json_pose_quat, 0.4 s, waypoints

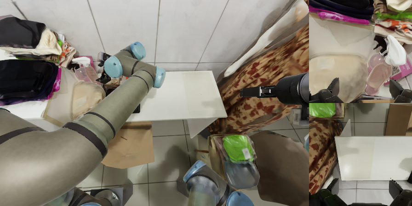R 369 -326 423, 47 1 -88, 1 100 1, 88. L 649 315 226, 17 77 -62, 97 -3 23, 87. Camera 145 51 806, 46 -6 -89, -6 -100 3
{"right": {"position": [0.369, -0.326, 0.423], "rotation": [0.243, 0.007, 0.970, 0.006], "gripper": 0.088}, "left": {"position": [0.649, 0.315, 0.226], "rotation": [0.221, -0.608, -0.662, -0.378], "gripper": 0.087}}

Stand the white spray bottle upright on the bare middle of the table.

{"left": {"position": [0.722, 0.336, 0.168], "rotation": [0.315, -0.691, -0.490, -0.429]}}
